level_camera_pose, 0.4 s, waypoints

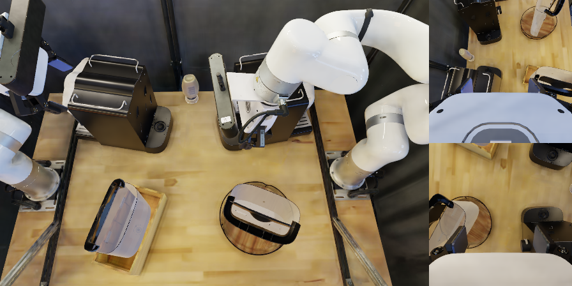R 63 621 329, -26 97 -3, -14 -1 99, 89. L -311 499 359, 45 88 15, 2 16 -99, 89. Camera 1004, 0 90 43, 100 0 0
R516655332474597497486499599089 L422625340545588515502516401089

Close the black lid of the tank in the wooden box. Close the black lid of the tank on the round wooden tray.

R517656325471596499493499600089 L420631334544587521517514402089
